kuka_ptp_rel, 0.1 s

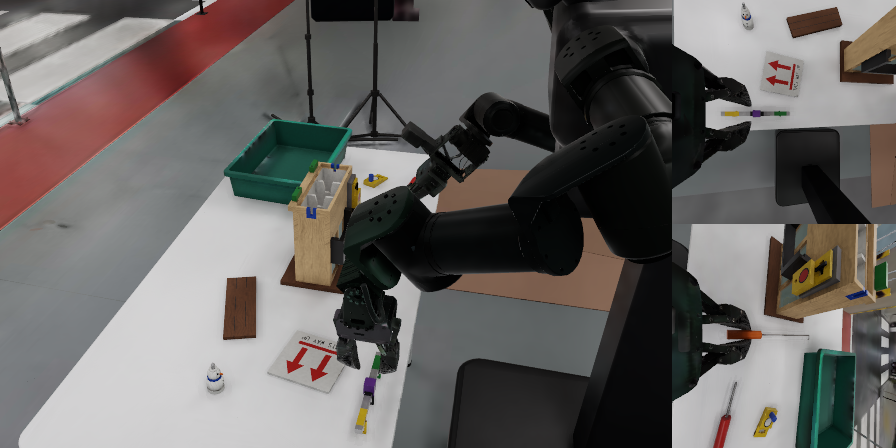R joints 22 -10 7 -138 -19 69 -15, 354 -179 39, 63 7 -77, 10 -99 0, 18. L joints -54 96 -81 -121 13 18 -52, 287 384 97, 0 -24 -97, -100 -2 0, 31. Camera 152 1109 837, 21 -82 -54, -97 -25 0

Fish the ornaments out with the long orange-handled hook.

R: PTP_REL {A1 3.88, A2 -4.66, A3 -0.62, A4 -2.31, A5 -1.60, A6 -8.32, A7 1.15}
R: GRIP(3.7)
L: GRIP(32.3)
